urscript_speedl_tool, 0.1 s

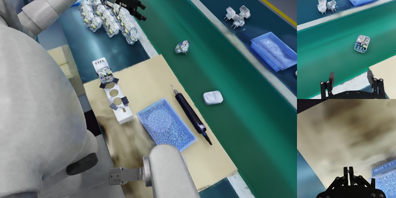R 35 637 38, 0 100 0, -11 0 99, 3. L -25 508 721, 82 57 8, 8 3 -100, 71. Camera 701, 0 88 47, 100 0 0

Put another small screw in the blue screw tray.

speedl(in_tool([0.003, -0.001, 0.000, 0.00, 0.00, 0.00]), a=5) # right
rq_move(255) # right
speedl(in_tool([0.000, 0.000, 0.000, 0.00, 0.00, 0.00]), a=5) # left
rq_move(0) # left
